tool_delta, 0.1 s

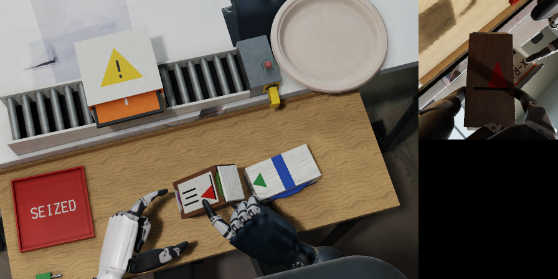R 14 1055 244, -61 31 73, -68 -68 -28, 50, tips -16 77 179, -17 144 189, -23 86 125, -40 84 125, -57 84 117. L -57 1059 218, 92 9 39, -34 -35 87, 82, tips 21 75 170, 20 174 173, 26 105 118, 46 107 114, 62 108 107. Camera 1121, 0 95 32, 100 0 0

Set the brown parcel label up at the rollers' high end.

R510501494496496492450t500499500i500501500 L500500500500500500504t500500500i500499500
